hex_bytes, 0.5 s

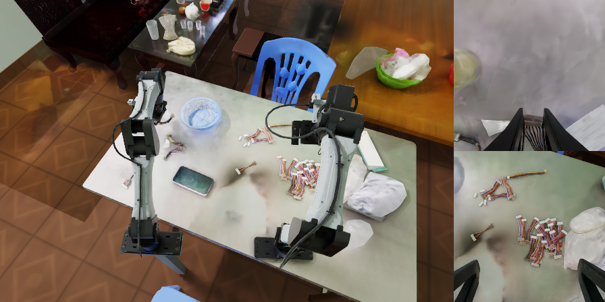R 262 645 448, 3 87 49, 100 -1 -6, 97. L -300 885 690, -23 97 1, 23 4 97, 20. Camera 956, 1 85 52, 100 -1 0

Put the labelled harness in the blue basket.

8008008008008008000047F97F280480B805803D94
